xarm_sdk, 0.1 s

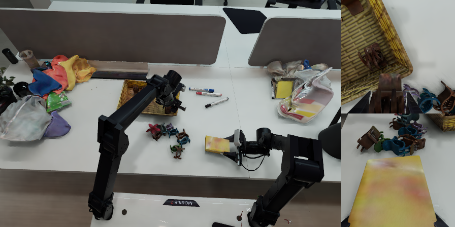R 287 -180 54, 15 93 -32, 99 -17 -2, 60. L 444 62 122, 32 -14 -94, -49 -87 -4, 25. Camera -113 45 896, 56 2 -83, 5 -100 1
right.set_servo_cartesian([287.0, -180.3, 54.0, -175.7, -71.0, 76.3])
right.set_gripper_position(583)
left.set_servo_cartesian([443.7, 61.6, 122.1, -177.5, -20.1, -30.2])
left.set_gripper_position(245)

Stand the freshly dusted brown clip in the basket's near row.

right.set_servo_cartesian([287.2, -181.3, 52.1, -175.3, -70.5, 75.9])
right.set_gripper_position(203)
left.set_servo_cartesian([484.6, 110.9, 118.8, -178.8, -26.7, -9.3])
left.set_gripper_position(175)
